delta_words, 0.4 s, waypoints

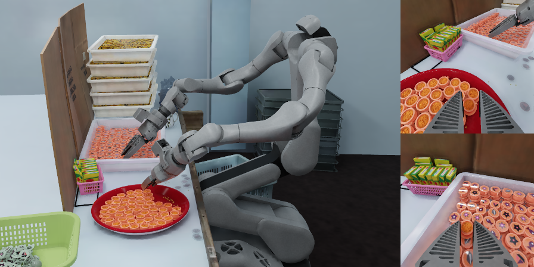R -323 780 1866, -66 69 -29, -40 0 91, 27. L -190 771 1559, -49 69 53, 73 -1 69, 36. Camera 833, 0 34 94, 100 0 0

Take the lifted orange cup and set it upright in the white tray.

R right 0 close 3 L right 1 down 1 near 7 tipnear 1 close 1
